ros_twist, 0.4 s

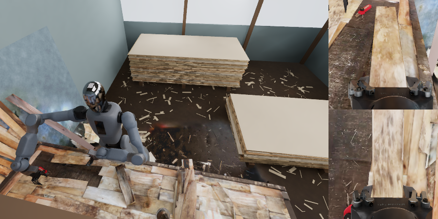R 428 -523 35, 0 10 -99, 100 4 1, 68. L 207 -215 52, -4 -71 -70, -99 -4 10, 82. Camera 855 617 1481, -71 -9 -70, -12 99 0

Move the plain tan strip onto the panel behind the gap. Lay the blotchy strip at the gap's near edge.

right_twist: {linear: {x: 0.056, y: 0.010, z: -0.059}, angular: {x: 0.01, y: 0.02, z: -0.01}}
right_gripper: {position: 0.081}
left_twist: {linear: {x: 0.067, y: -0.048, z: -0.025}, angular: {x: 0.14, y: -0.11, z: 0.06}}
left_gripper: {position: 0.069}
